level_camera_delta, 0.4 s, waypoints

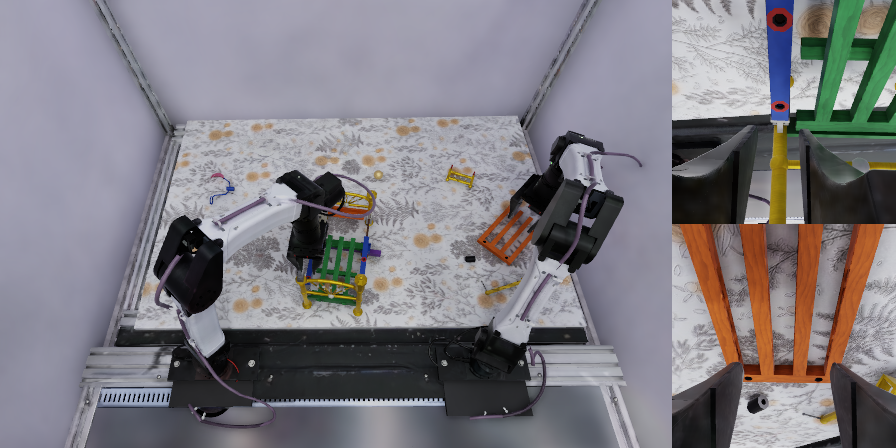R 472 885 529, -1 100 0, 70 1 -71, 55. L -82 845 383, 0 100 -3, 99 0 -14, 27. Camera 949, -2 86 51, 100 2 0

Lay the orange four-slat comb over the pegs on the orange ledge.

R498519503500499500501 L500501500499501500501
